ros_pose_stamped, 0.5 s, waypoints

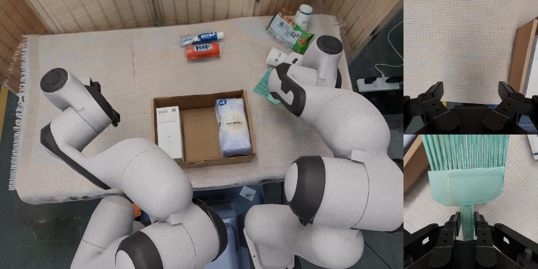R 436 -370 169, -1 2 -100, 70 -71 -2, 21. L 372 295 223, 0 -2 -100, 6 -100 2, 85. Camera 9 -17 1184, 30 -2 -95, -9 -100 -1
right_pose: {position: {x: 0.4364, y: -0.3699, z: 0.1695}, orientation: {x: -0.925, y: -0.379, z: 0.000, w: 0.010}}
right_gripper: {position: 0.0213}
left_pose: {position: {x: 0.3721, y: 0.2950, z: 0.2229}, orientation: {x: 0.999, y: 0.032, z: 0.001, w: 0.008}}
left_gripper: {position: 0.0850}

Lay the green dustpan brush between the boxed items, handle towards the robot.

right_pose: {position: {x: 0.3781, y: -0.1619, z: 0.1537}, orientation: {x: -0.988, y: -0.158, z: -0.002, w: -0.001}}
right_gripper: {position: 0.0003}
left_pose: {position: {x: 0.3747, y: 0.2932, z: 0.2243}, orientation: {x: 1.000, y: 0.009, z: -0.001, w: 0.000}}
